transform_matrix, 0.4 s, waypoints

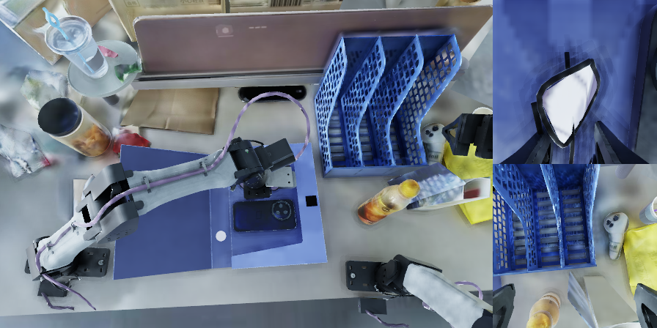R 277 -448 311, 48 -1 -88, -1 -100 1, 90. L 222 -79 18, 0 -20 -98, -99 -11 2, 30. Camera 65 -41 778, 27 1 -96, 5 -100 1
right matrix: 0.877 -0.011 0.481 0.277 -0.005 -1.000 -0.013 -0.448 0.481 0.009 -0.877 0.311; gripper: 0.090
left matrix: 0.109 -0.994 -0.002 0.222 -0.973 -0.106 -0.204 -0.079 0.202 0.024 -0.979 0.018; gripper: 0.030

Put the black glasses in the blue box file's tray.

left matrix: 0.104 -0.994 0.028 0.230 -0.960 -0.108 -0.257 -0.095 0.259 0.000 -0.966 0.022; gripper: 0.024
